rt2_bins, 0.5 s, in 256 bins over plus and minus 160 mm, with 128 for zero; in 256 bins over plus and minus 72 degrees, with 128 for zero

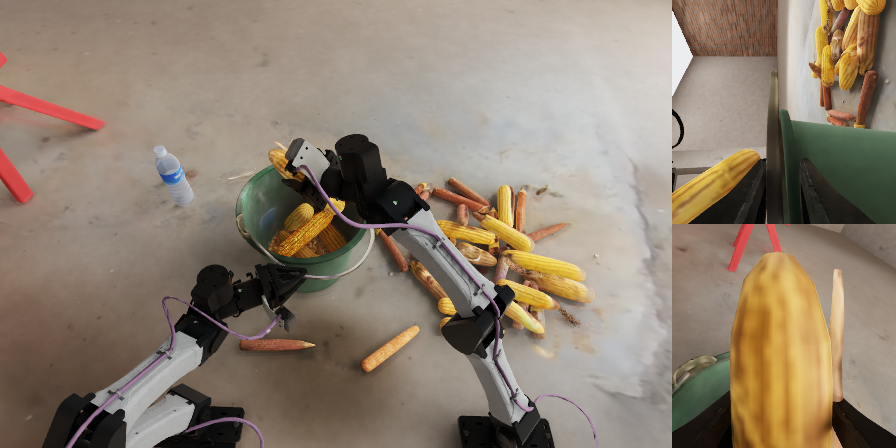R 417 133 399, 50 81 -31, 86 -41 32, 44. L 261 116 250, 46 -88 -10, -6 8 -100, 18. Camera -114 30 1004, 56 2 -83, 3 -100 0

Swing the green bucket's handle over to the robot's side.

0 136 157 61 128 150 124 162 120 135 126 129 131 125 102
